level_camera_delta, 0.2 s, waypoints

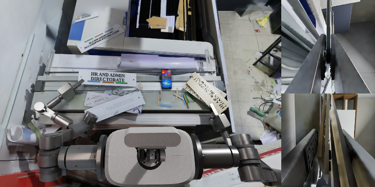R 507 1205 357, -30 6 95, -2 -100 6, 27. L -422 1151 529, 67 14 73, 20 -98 0, 3. Camera 1238, 0 94 35, 100 0 0

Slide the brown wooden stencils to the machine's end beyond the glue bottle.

R499503500500500500473 L498499500500500500497
